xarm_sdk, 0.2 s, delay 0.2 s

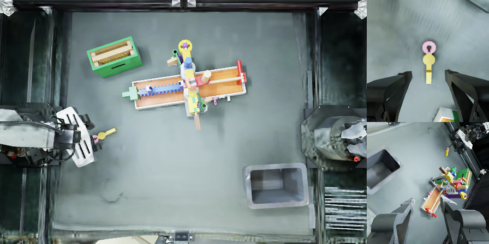R -7 -294 336, -1 68 -73, 57 61 56, 40. L -2 256 60, 0 0 -100, 91 42 0, 47. Camera -5 -7 717, 7 1 -100, 1 -100 0
right.set_servo_cartesian([-7.1, -294.0, 336.2, 142.7, -23.1, 153.4])
right.set_gripper_position(536)
left.set_servo_cartesian([-2.4, 255.9, 60.0, -179.8, 0.0, 115.1])
left.set_gripper_position(624)

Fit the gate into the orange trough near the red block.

right.set_servo_cartesian([-7.4, -294.0, 336.4, 142.7, -23.0, 153.5])
right.set_gripper_position(541)
left.set_servo_cartesian([-1.8, 257.4, 49.8, -179.8, -0.2, 115.5])
left.set_gripper_position(630)
